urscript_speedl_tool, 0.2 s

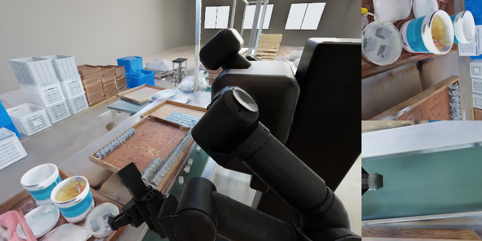R 246 619 1078, 0 100 1, -87 0 50, 6. L -171 497 332, -62 60 50, 62 -1 78, 107. Camera 698, 0 50 87, 100 0 0

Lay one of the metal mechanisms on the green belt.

speedl(in_tool([0.005, 0.001, 0.166, 0.00, 0.00, 0.00]), a=5) # right
rq_move(255) # right
speedl(in_tool([0.000, 0.000, 0.000, 0.00, 0.00, 0.00]), a=5) # left
rq_move(0) # left
